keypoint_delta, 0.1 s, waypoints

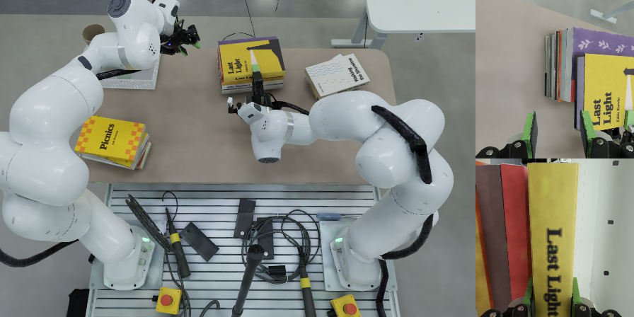R 60 1019 771, -13 2 99, -1 -100 2, 34. L -154 911 788, 37 85 37, 88 -45 17, 45. Camera 1171, 0 92 40, 100 0 0

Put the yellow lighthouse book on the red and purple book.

R499510504499466501500533500 L501499501502501499494503497
